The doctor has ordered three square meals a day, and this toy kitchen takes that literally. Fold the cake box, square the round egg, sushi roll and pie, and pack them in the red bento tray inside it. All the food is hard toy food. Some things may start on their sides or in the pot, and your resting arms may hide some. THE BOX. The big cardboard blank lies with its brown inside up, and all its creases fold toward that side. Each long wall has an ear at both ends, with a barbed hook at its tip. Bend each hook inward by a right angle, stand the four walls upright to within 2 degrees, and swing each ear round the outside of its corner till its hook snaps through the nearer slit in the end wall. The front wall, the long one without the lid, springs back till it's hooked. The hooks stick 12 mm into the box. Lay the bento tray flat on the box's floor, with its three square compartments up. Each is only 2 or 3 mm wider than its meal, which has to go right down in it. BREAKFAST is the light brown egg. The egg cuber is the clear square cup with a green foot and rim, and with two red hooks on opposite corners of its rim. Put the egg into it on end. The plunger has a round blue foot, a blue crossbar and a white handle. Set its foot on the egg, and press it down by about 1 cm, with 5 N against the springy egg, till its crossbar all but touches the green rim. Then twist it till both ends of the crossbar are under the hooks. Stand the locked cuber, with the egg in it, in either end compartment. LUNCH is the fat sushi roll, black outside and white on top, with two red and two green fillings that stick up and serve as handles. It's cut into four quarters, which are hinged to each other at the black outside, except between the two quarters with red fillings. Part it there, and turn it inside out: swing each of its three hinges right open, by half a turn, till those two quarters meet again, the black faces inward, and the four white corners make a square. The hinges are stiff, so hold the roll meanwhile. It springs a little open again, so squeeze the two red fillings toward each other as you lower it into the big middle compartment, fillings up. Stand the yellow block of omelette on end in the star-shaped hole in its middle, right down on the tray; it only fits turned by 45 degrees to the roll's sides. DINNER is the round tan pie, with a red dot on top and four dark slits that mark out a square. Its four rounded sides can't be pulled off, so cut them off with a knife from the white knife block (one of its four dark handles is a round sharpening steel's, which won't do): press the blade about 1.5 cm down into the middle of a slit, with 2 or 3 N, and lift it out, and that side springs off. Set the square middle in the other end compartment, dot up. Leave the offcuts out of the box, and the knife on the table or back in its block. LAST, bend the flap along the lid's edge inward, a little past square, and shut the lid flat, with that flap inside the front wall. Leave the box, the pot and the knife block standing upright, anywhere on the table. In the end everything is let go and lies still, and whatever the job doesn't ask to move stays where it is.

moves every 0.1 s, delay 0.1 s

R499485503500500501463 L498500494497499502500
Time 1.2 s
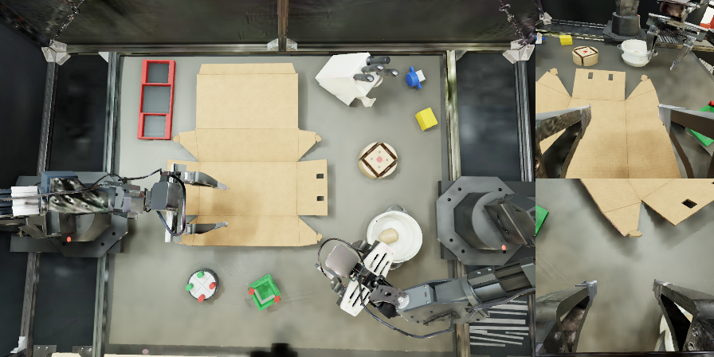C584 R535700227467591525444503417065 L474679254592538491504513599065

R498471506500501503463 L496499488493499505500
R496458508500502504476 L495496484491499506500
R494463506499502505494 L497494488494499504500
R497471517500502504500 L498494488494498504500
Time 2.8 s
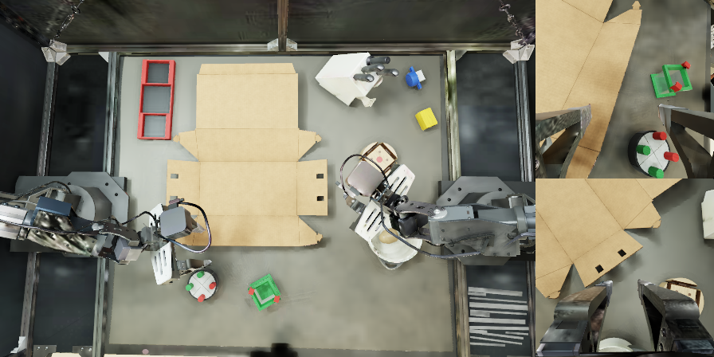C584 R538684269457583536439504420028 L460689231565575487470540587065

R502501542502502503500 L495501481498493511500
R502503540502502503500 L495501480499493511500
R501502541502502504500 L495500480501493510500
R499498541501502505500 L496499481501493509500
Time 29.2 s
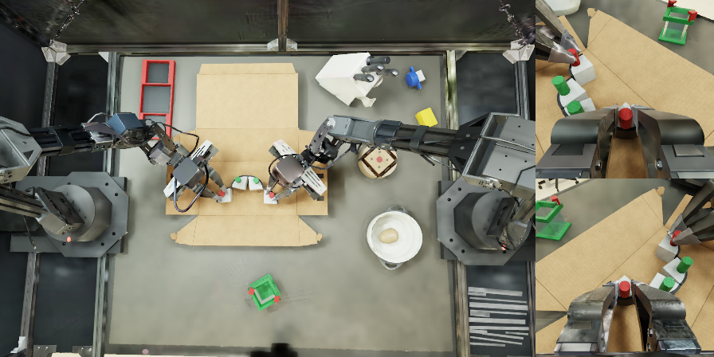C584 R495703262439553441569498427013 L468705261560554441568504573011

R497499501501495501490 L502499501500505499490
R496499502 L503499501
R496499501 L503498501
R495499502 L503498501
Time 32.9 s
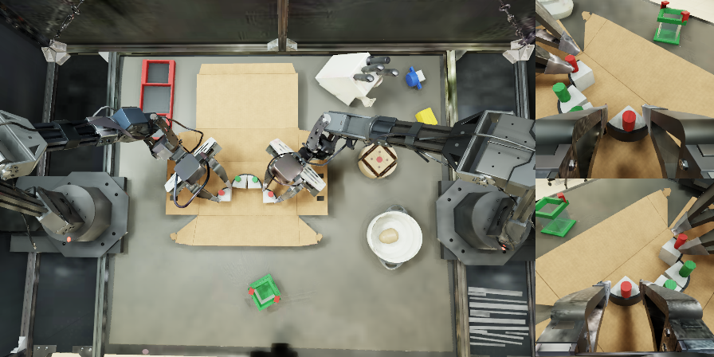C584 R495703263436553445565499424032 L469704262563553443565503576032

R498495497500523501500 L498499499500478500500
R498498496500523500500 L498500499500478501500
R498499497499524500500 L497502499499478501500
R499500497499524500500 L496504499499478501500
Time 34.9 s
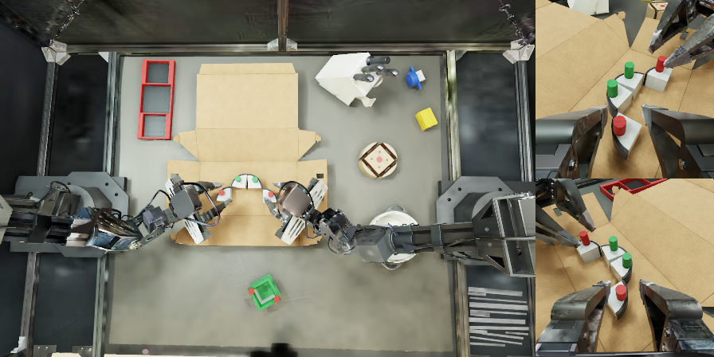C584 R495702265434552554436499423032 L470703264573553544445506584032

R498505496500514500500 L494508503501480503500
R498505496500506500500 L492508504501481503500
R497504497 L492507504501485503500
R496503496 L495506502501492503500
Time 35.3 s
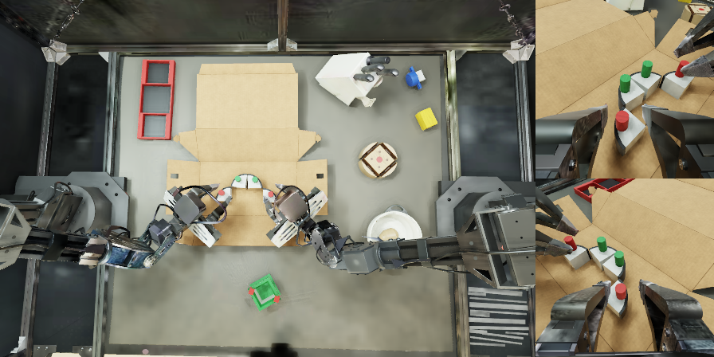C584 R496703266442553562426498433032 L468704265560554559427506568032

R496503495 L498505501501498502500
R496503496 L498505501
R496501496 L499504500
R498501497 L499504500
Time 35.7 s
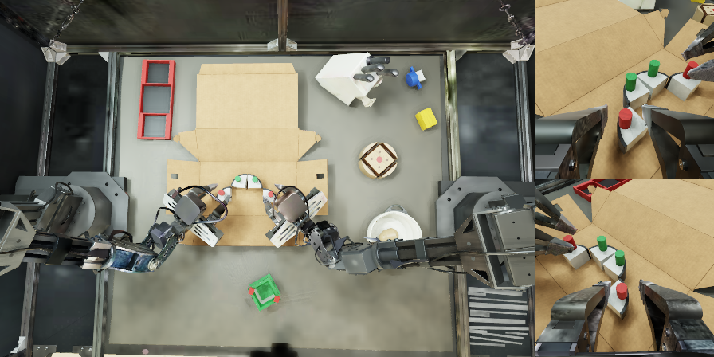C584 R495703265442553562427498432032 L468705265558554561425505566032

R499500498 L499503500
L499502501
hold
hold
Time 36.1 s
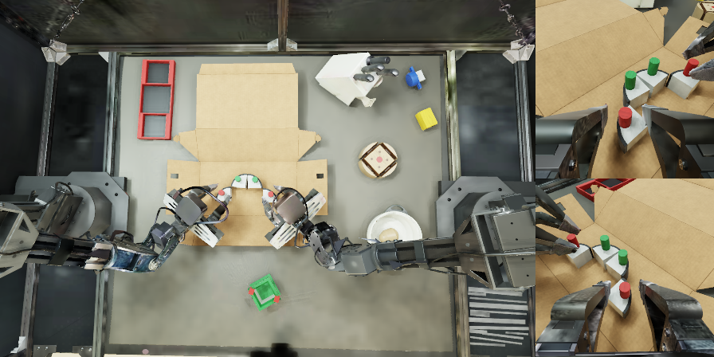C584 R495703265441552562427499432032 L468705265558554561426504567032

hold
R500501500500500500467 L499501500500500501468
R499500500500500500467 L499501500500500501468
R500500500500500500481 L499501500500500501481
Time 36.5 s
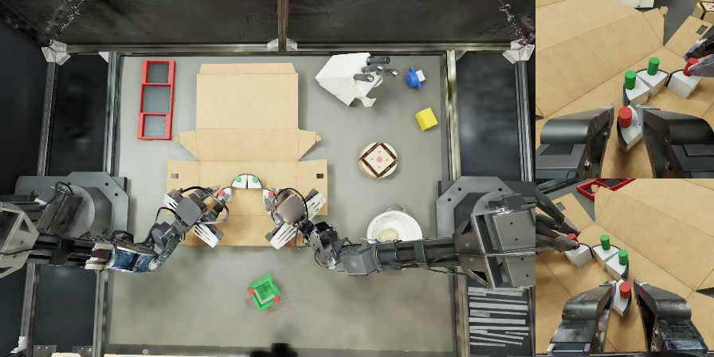C584 R495703265441552562427499431013 L468705265558554561426504567012

R500500500499500500488 L499501500500500500489
R500500500499500500488 L499500500500500500489
R500500500499500500488 L499501500500500501489
hold
R502496501500492500490 L500497500500508499490
R503493502500484501490 L501493501500516498490
R504493503500479501490 L501492502500522498490
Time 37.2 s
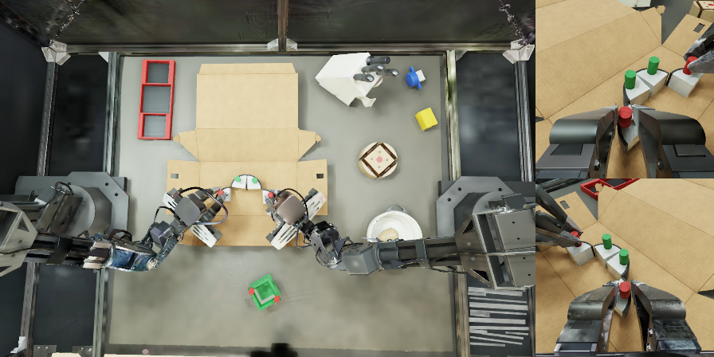C584 R495703264436553556434499425013 L467705265563554556432503573012

R504494505500478501490 L502492503500523498490
R504495506501477500490 L502493503501524498490
R503495504501476500490 L502494502501525498490
R503495504502476501490 L502494501501525498490
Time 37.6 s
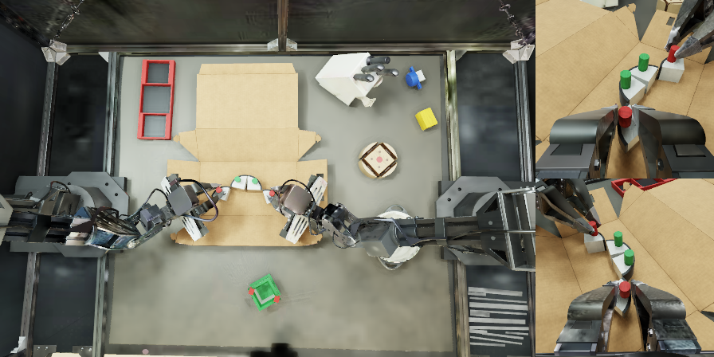C584 R495703265423553536456498410013 L467705266576554536454504589012

R503496503502476501490 L503494501502525498490
R500493503503476501490 L503494500503525498490
R498491503503476502490 L503494500503526498490
R499496502503475501490 L505495500503526498490
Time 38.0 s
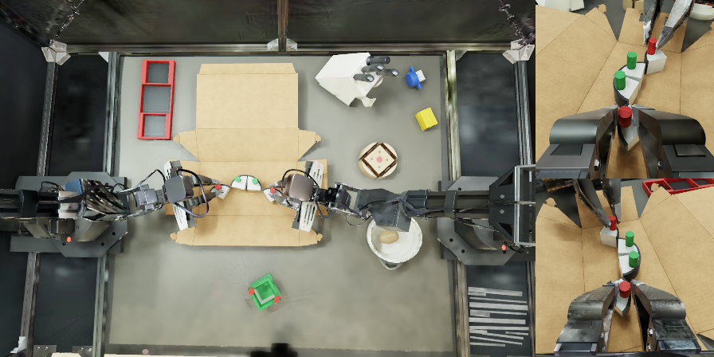C584 R495703266416553513483497402013 L466705267583554514480505598012

R500500502503476500490 L507495500503526499490
R499500502503483500490 L507496501503518499490
R498500501503483501490 L507496501503518499490
R498500500502480501490 L507496501502521498490
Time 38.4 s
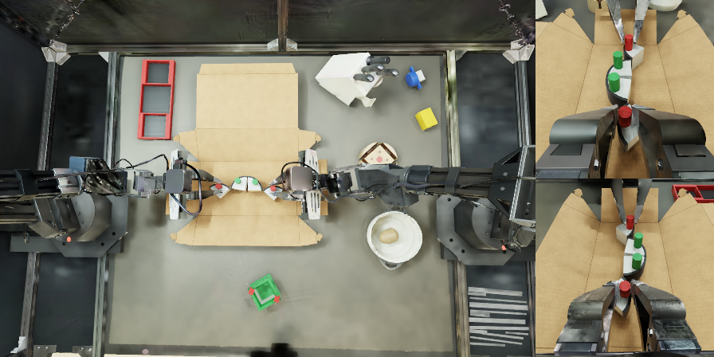C584 R495703266416553494507499400013 L467705266583555493506504600012

R497499502501478501490 L507495505501523498490
R497498503501477501490 L507495505501523498490
R496497502501476501490 L507495503501524498490
R496497500500476501490 L508494502501524497490
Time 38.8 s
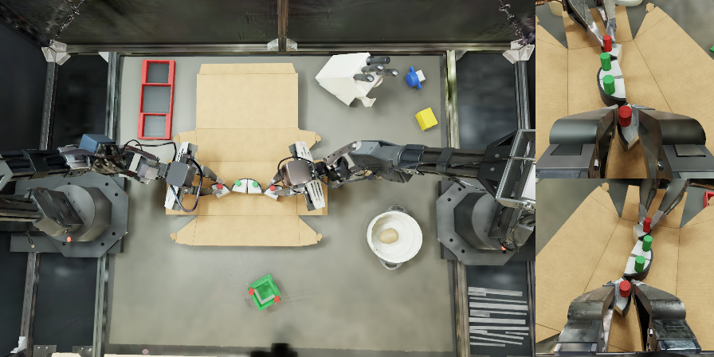C584 R495703266421554472533499406013 L467705266578555470533504594012

R496498501500477501490 L508494503501524497490
R496498501500477501490 L508494504501524498490
R496499501500479501490 L507496503500521498490
R496499502500480501490 L505498501499519499490
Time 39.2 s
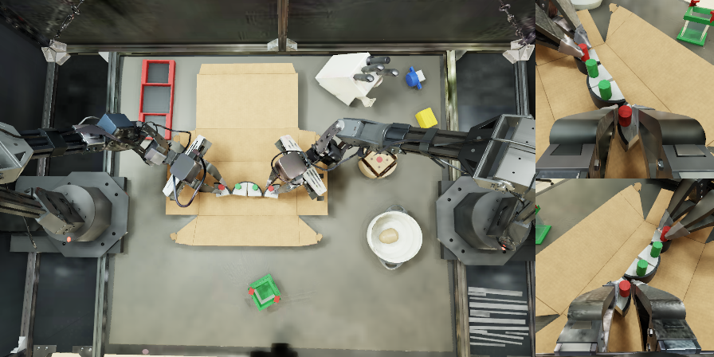C584 R494703266432554450559499419013 L468705265566555449560503580012

R497499501500485501490 L504498501499515499490
R498499502499492500490 L504498503500508499490
R499499502 L504497504
R499498503 L504497504
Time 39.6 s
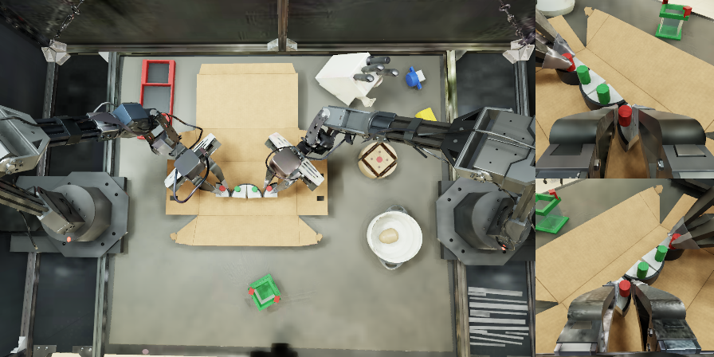C584 R493704266439554441570500428013 L468705264559554439570504571012

R499498503 L504497505
R499498502 L504497505
R499499502 L504497505
R499499502 L503497504
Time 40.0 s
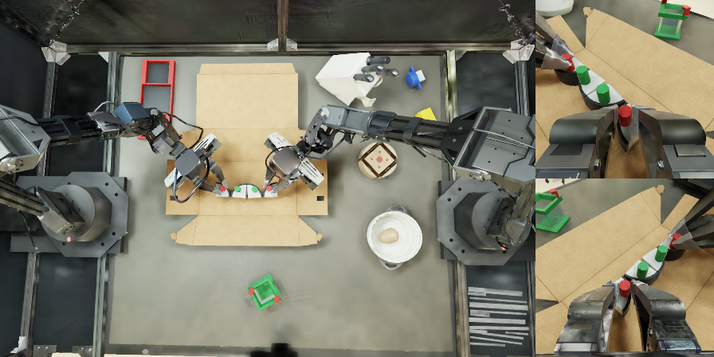C584 R494704266440554441570500428013 L468705264558554439570504571012

R499498502 L503498504
R499498500 L503498503
R498498500 L503498503
L502498502
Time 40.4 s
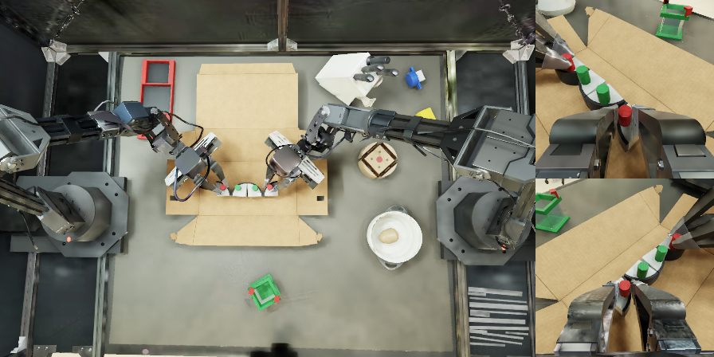C584 R494703267439554441569500428013 L468705265559554440570504571012

L502498501
R499499499
hold
L502499500
L501499500
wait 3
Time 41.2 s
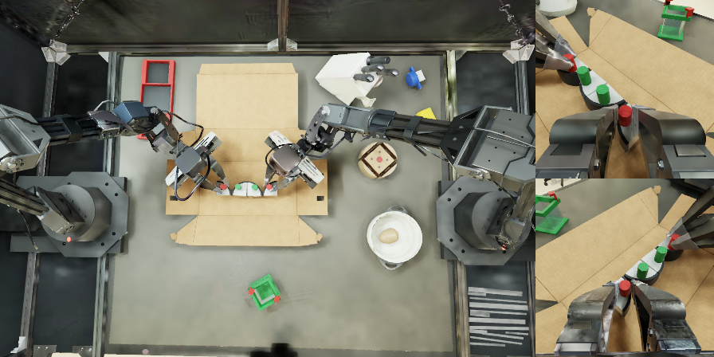C584 R493703267439553441569499427013 L469705265559554440570504572012

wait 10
R500500499500500501521 L500499500500500500522
R500500499501500501521 L500500501500499500522
R501501499500500500516 L499501500499500501517
R503501503 L495504496
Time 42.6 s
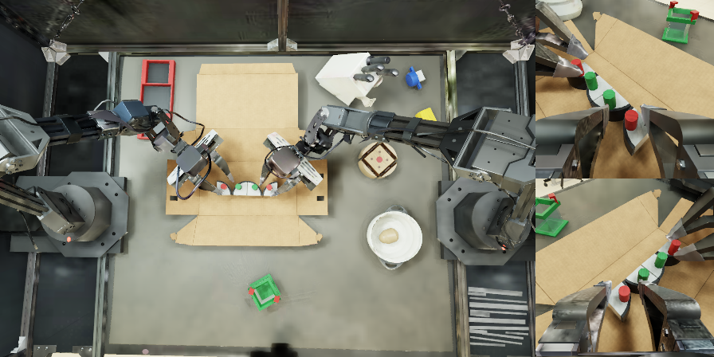C584 R492703265438552441569500428032 L470704266561553441568502573032

R503501505 L495504496
R503502504 L496503497
R503502503 L497503498
R502502503 L497503498
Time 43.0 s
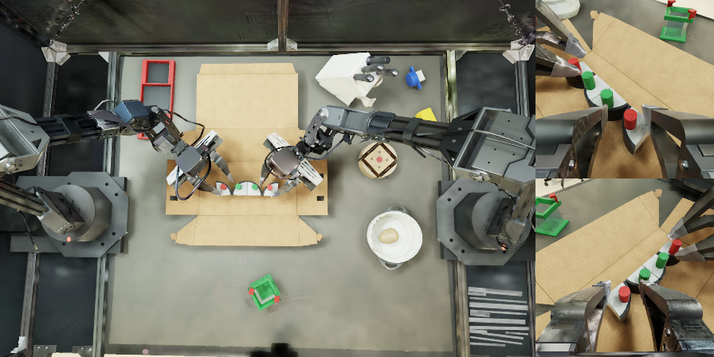C584 R493703266438553441569500428032 L469704266560553440569503572032

R502501501 L498502498
L498502498
L498502499
L499502499
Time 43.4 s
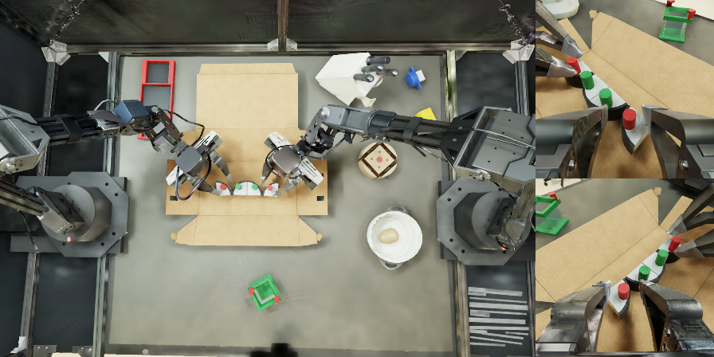C584 R493703266439553441569500428032 L469704266559553440570503572032

hold
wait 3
R500496500500508500500 L500498501501492499500
R501493499500516500500 L501496502501484499500
R500491500501521501500 L502493503502479498500
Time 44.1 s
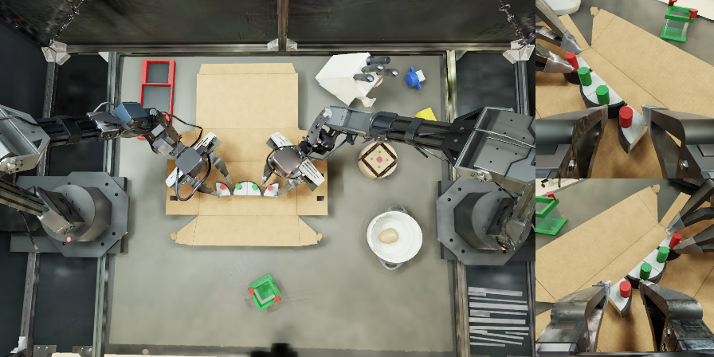C584 R494704267434553447562498421032 L469705265564554445563505578032

R498491498501522502500 L503492501501478498500
R498494497500522501500 L502494501501478499500
R499495497500523501500 L502495501501478499500
R499496498500523501500 L502496502501477499500
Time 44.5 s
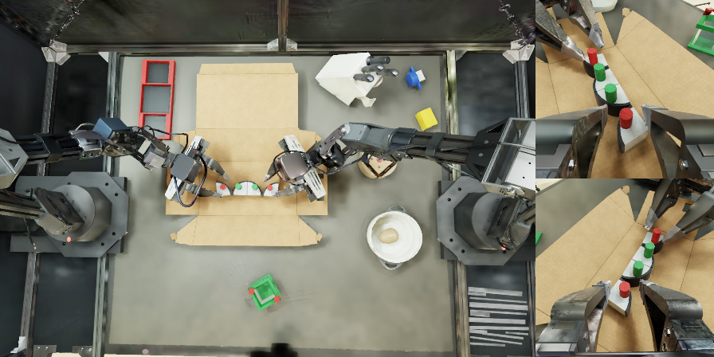C584 R494702267422553467539500408032 L469704266576554464540504592032

R499497498499523500500 L502497501501478499500
R499498498499523500500 L501497501500478499500
R499498499499523500500 L501497501500477499500
R500498499498523500500 L501497502500477499500
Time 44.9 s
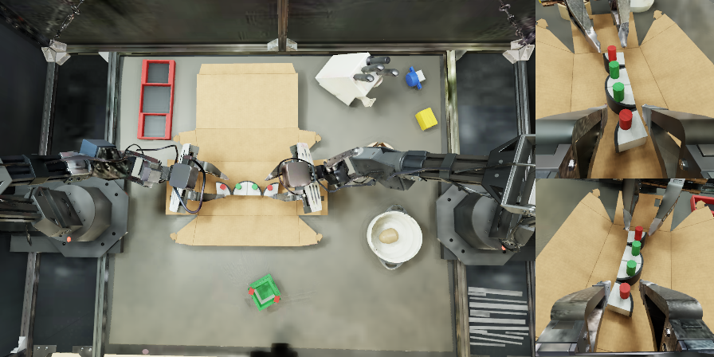C584 R494702267415552491512502401032 L469704266583554487513504599032

R500498499497523500500 L501497501500477499500
R500498499497523500500 L500497502499477499500
R500499500497524501500 L499497502499477499500
R499501500497524501500 L501498502498477499500
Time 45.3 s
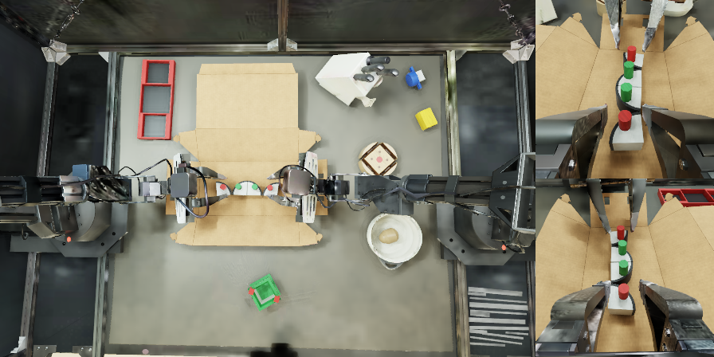C584 R494701268416552514485502401032 L470704267584553510486503599032

R498504499497524500500 L503499502498476500500
R499505499497524500500 L504500502499476499500
R498504499497524500500 L504500501499477499500
R498503498498523501500 L503499501499477499500
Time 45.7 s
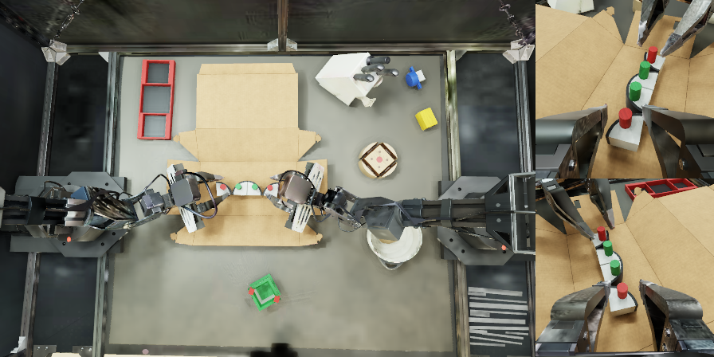C584 R495702269423552537457501410032 L469705267578554533459503591032

R498503498498523501500 L502499501499477499500
R498503499499523501500 L503499499499477499500
R498503498499522500500 L503500499499477499500
R497502497500520500500 L501501500500479499500
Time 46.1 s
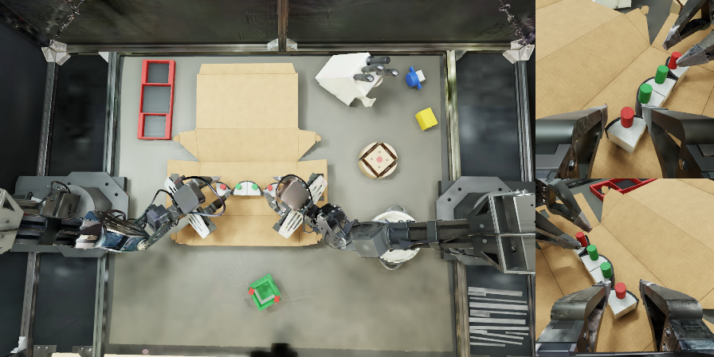C584 R495703269436553556433499426032 L469705268565555553435504576032

R497502497500519500500 L499500500500481500500
R497501496500515501500 L500499499500486500500
R497501496500507501500 L502499499500493500500
R495500496 L504498498
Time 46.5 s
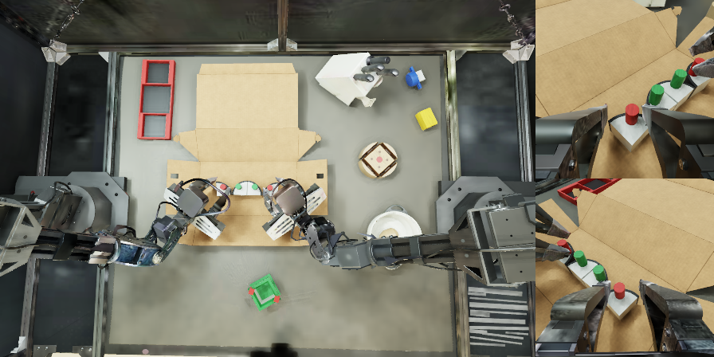C584 R496703269449553568420499440032 L467706269553555564422503562032

R494500496 L505498497
R494499496 L506497497
R495499496 L507497497
R496500496 L506497497
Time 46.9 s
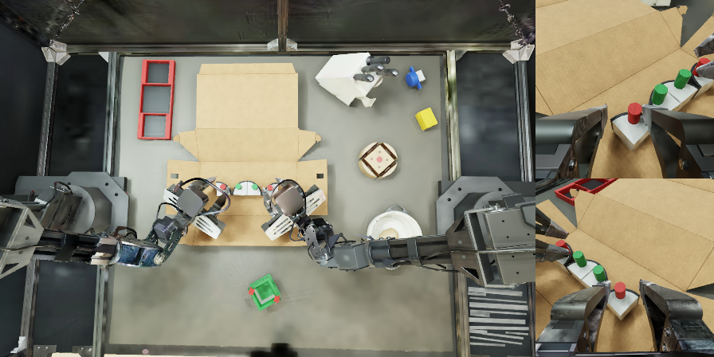C584 R495703269449553568420498440032 L467706269553555565421503561032

R497499497 L505497497
R498499499 L503498498
L502499499
hold
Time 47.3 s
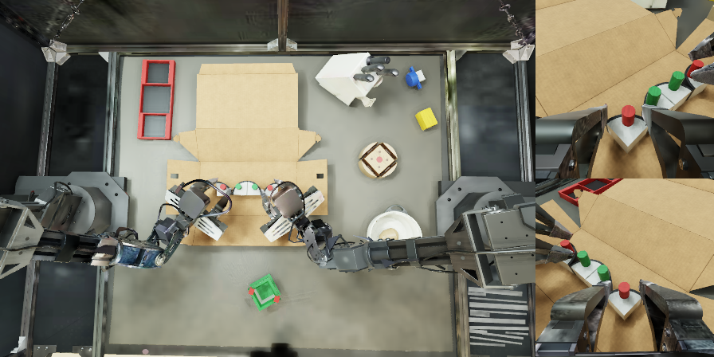C584 R495703269448552567420499439032 L468705268554555564422503562032

hold
hold
hold
R501501500500500499467 L500500500500500500468
R500500500500500499467 L499500501500499500468
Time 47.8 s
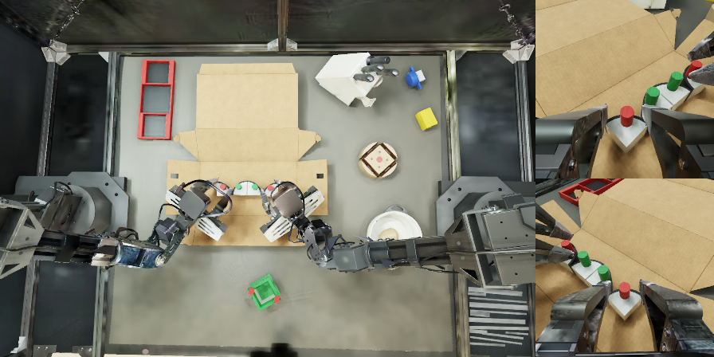C584 R494703269448552567421499439019 L468705268554555564422503562020

R500500500499501500481 L500500500500500500481
R500500500500500500488 L500500500500500500489
R500501499500500500488 L500500500500500500489
R500500500500500500488 L500500501500500500489
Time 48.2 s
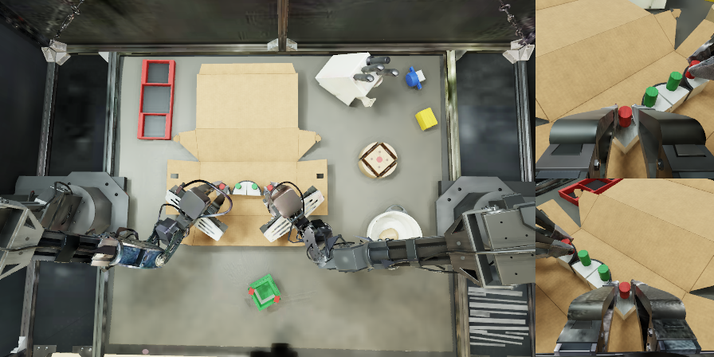C584 R494703269448553567420499439013 L468705268554555564422503562012

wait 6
R502497500500492501490 L501496501500508499490
R504494502500484501490 L501493501500516498490
R503493503500479500490 L500493502500521498490
R503493505500478500490 L499493503500521498490
R502495505500478500490 L499495503500522498490
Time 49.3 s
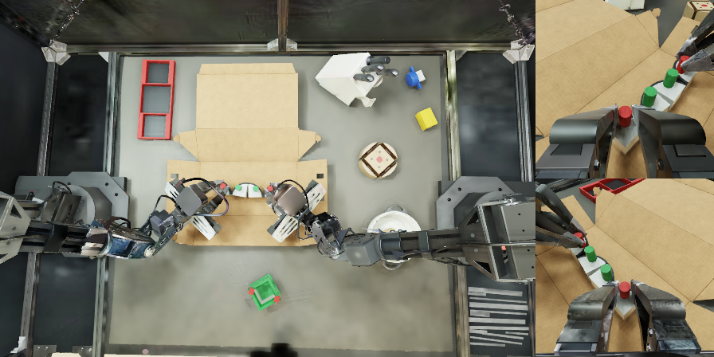C584 R494702268434552554436499423013 L469704269567554551438504578012

R502496505500478500490 L499496502501522498490
R502497504501477500490 L501496502501523499490
R502497503501477500490 L502495502501523499490
R500496502502477500490 L502496502502523499490
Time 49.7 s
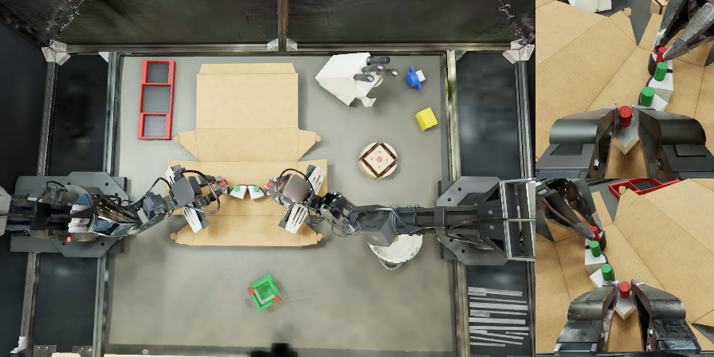C584 R494703270422552535458498409013 L469704270578554531461505592012

R499496500502476500490 L503495502502523499490
R497498499502475500490 L506496501503524499490
R495499500503475500490 L509496502503524498490
R495499499503475500490 L509497502503524499490
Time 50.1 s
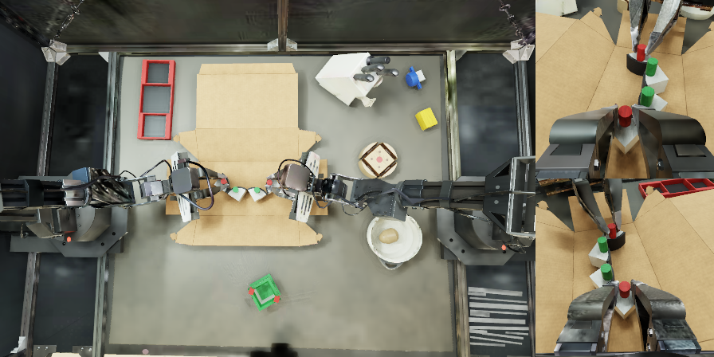C584 R493703271416553512485497401013 L470705270584554508487505599012

R493499500503476500490 L509496503502523499490
R492499500502476500490 L510496503502523498490
R492498500502476501490 L511495503501523498490
R492498501501476501490 L512495504501522498490
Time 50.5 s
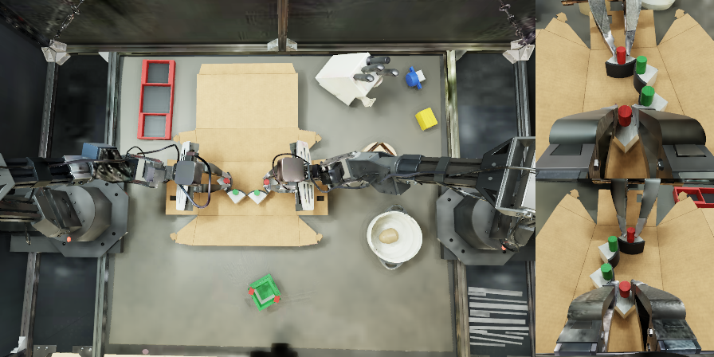C584 R491703270416553488513498401013 L472705270582555485516503599012

R491498501501476501490 L512494503501522498490
R491497502501477501490 L512494502500522498490
R492497503501478501490 L512494502500522498490
R492498504500480501490 L511495501500520498490
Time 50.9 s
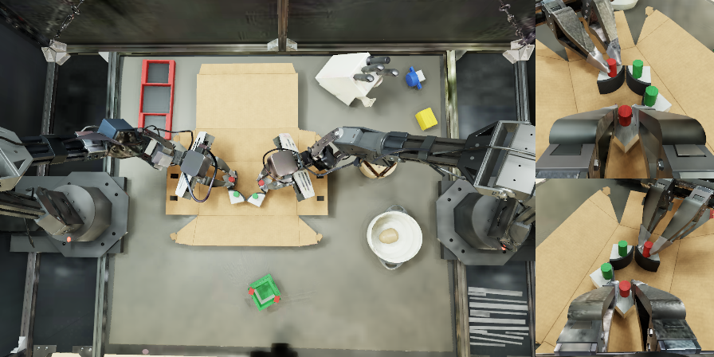C584 R488703270423553465542500409013 L475705270575555463543503590012

R493498503500482501490 L510495502500517498490
R495498504500486500490 L509495502499514498490
R495499504499487500490 L507497500499513499490
R495500503499486500490 L506498499498513499490
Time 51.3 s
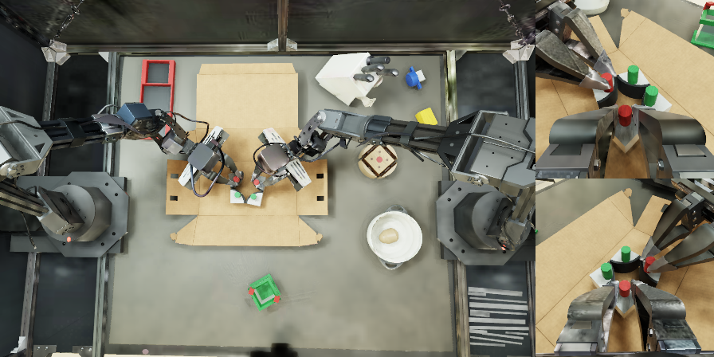C584 R485703270432553450560500420013 L477705270565555448561503579012

R495500503499486500490 L505500498498513500490
R498500504499492500490 L503499499498508500490
R500499503499497500490 L502498500
R501498502 L503497501
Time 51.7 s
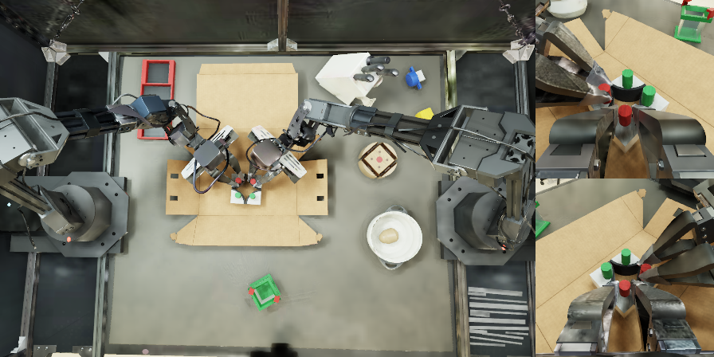C584 R484704270439553442569500428013 L477705269558554439571503571012

R501498502 L502497501
R501498503 L502497501
R501498502 L503497501
R501498502 L503497502
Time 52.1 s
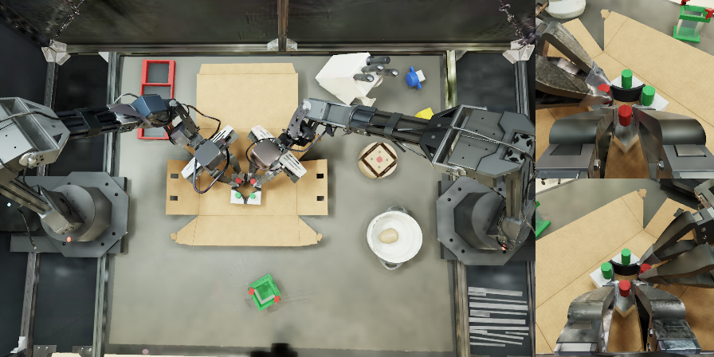C584 R484704270439553441569500428013 L477705269558554439571504571012

R500499502 L502498501
R500498501 L501498500
R500499502 L502498501
L502498501
R499498501 L502498500
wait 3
R500500500500500500514 L500499500500499499514
R499499500500500500510 L501500501500499499511
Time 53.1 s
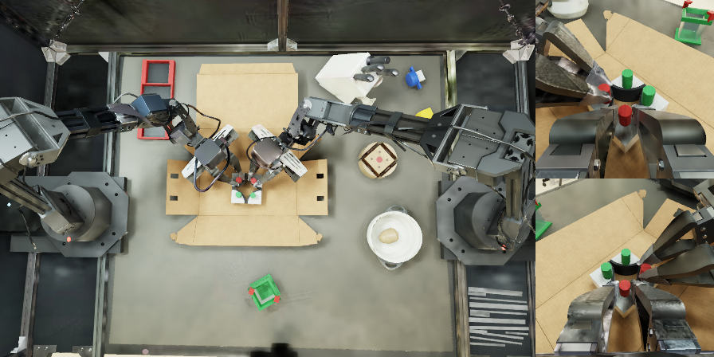C584 R484703270439553441569499428014 L478705269559553440569504572014

R500500500500500500507 L500500500501500500508
R498498498 L498502500
R498498498 L498501499
R498498498
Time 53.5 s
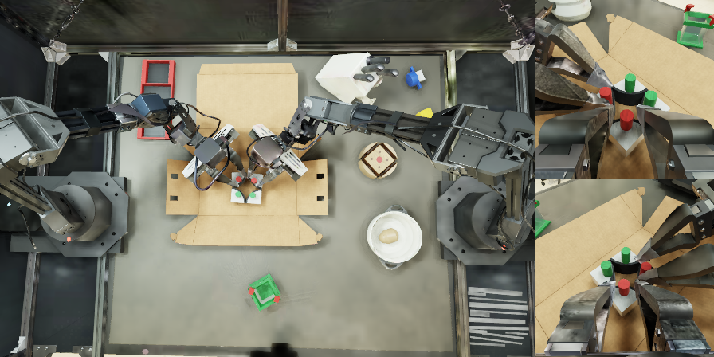C584 R484704271439553442569499427021 L478705269560553440569504572021

R499498499
R499498498 L499501499
R499498498
R499498498
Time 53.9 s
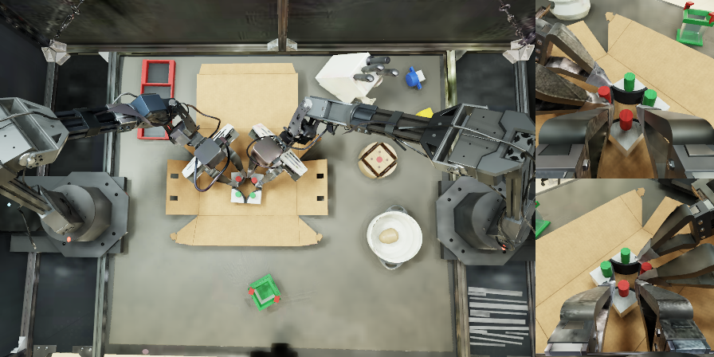C584 R484704271439553442569499427021 L478705269559554440569504572021

R499498498
R499499498
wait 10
R507485505 L494487506
R514470511501500501500 L487475513
R512470511501506501500 L482473524505503499500
R510482512501512499500 L478479532511506500500
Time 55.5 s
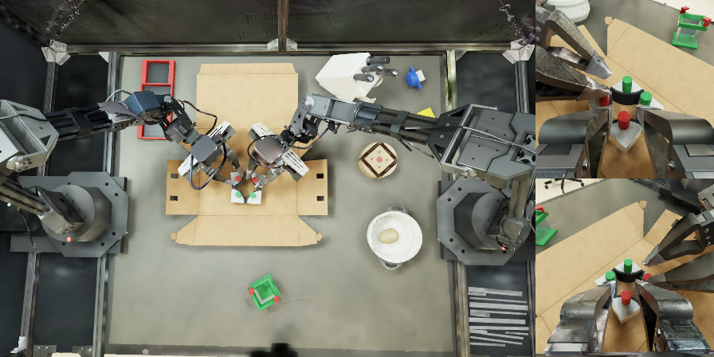C584 R485695270438551441569501428021 L475699272558555440570503571021

R507494512500513498500 L483485530511507501500
R506500511499516497500 L480490530512509502500
R505503508498519496500 L476495532514511503500
R505505507498515496500 L481497527511508503500
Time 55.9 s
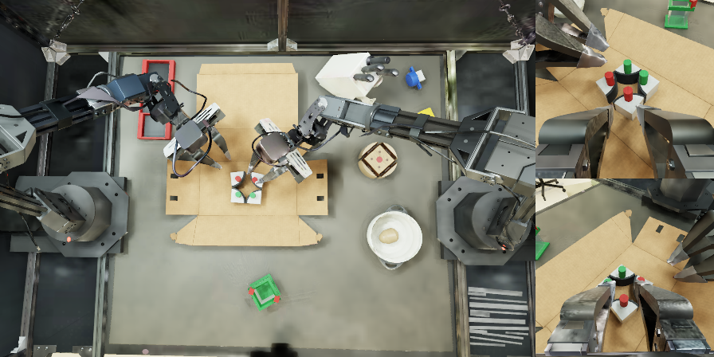C584 R485692272428551453555500416021 L467696282550564443577495563021

R505505505499515496500 L480498529511509503500
R506506507498518495500 L477498531513511504500
R507506507499516495500 L481498527511509503500
R506505507499516495540 L479499529510510504500
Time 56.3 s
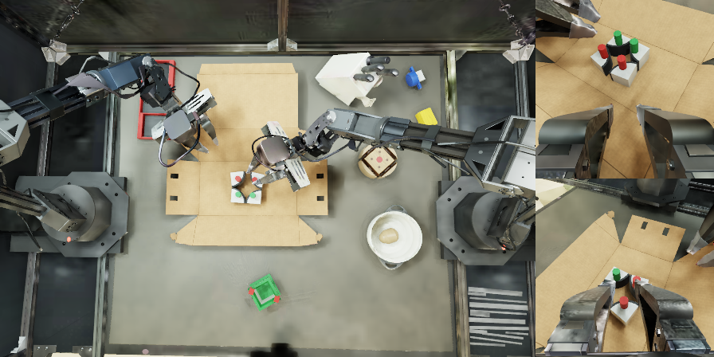C584 R484691272422552465540497408021 L460697291541574447584492554021

R506507508499518495540 L476501531510513505500
R506506508499515496529 L480502526508510504500
R506507507499516495511 L478504527508510505500
R506507508499518495500 L475503531509513506500
